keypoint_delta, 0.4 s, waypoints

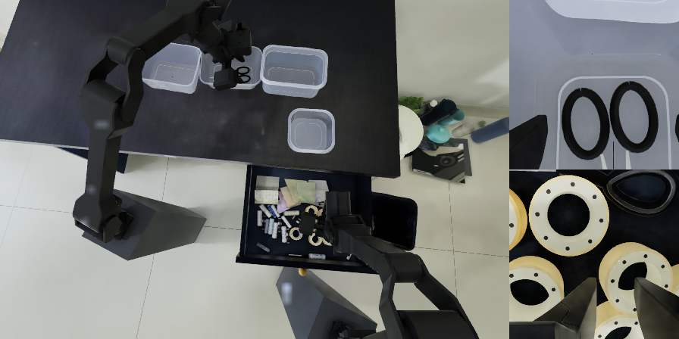R 231 792 -4, 17 98 8, 96 -15 -25, 19. L -41 648 440, 46 89 -1, -4 1 -100, 65. Camera 675, 0 98 22, 100 0 0

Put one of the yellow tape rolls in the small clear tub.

R501512501504498500496500503 L472432497503502511502498502
